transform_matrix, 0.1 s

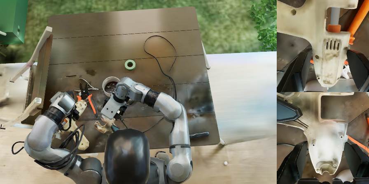R 230 98 98, -41 40 -82, 56 82 12, 54. L 235 263 90, -5 9 -99, 65 76 3, 52. Camera 33 -22 976, 31 1 -95, -2 -100 -1
right matrix: -0.721 0.561 -0.407 0.230 0.412 0.819 0.400 0.098 0.558 0.121 -0.821 0.098; gripper: 0.054
left matrix: -0.755 0.654 -0.049 0.235 0.649 0.756 0.087 0.263 0.094 0.034 -0.995 0.090; gripper: 0.052

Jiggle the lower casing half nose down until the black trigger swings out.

right matrix: -0.587 0.650 -0.482 0.232 0.391 0.750 0.534 0.100 0.709 0.125 -0.695 0.110; gripper: 0.013
left gripper: 0.011
